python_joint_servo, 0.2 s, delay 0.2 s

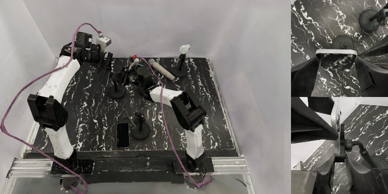R joints 35 114 74 39 -21 34, 420 99 221, 54 84 -4, 69 -46 -56, 22. L joints -14 109 113 -50 17 15, 467 152 258, 57 -44 -69, -59 -81 2, 71. Camera -177 -42 939, 54 -3 -84, -2 -100 2
right.servo_j([0.619, 1.991, 1.291, 0.672, -0.375, 0.598])
right.gripper.move(0.022)
left.servo_j([-0.236, 1.906, 1.968, -0.877, 0.291, 0.261])
left.gripper.move(0.071)

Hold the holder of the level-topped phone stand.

right.servo_j([0.620, 1.968, 1.279, 0.694, -0.450, 0.608])
right.gripper.move(0.000)
left.servo_j([-0.284, 1.893, 1.928, -0.772, -0.009, 0.189])
left.gripper.move(0.030)
